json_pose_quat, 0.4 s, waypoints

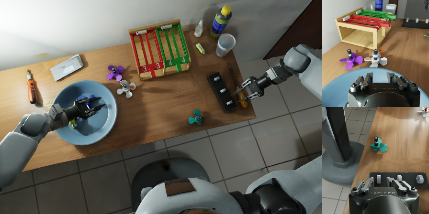R 368 -351 105, -13 56 -82, 97 24 0, 33. L 472 243 90, 35 -74 -57, -91 -42 0, 35. Camera 160 34 1109, 22 -4 -97, -19 -98 0
{"right": {"position": [0.368, -0.351, 0.105], "rotation": [0.236, -0.589, -0.750, -0.188], "gripper": 0.033}, "left": {"position": [0.472, 0.243, 0.090], "rotation": [0.247, 0.748, -0.476, 0.391], "gripper": 0.035}}

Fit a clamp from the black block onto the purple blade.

{"right": {"position": [0.367, -0.354, 0.092], "rotation": [0.234, -0.590, -0.750, -0.189], "gripper": 0.034}, "left": {"rotation": [0.246, 0.749, -0.475, 0.391], "gripper": 0.036}}
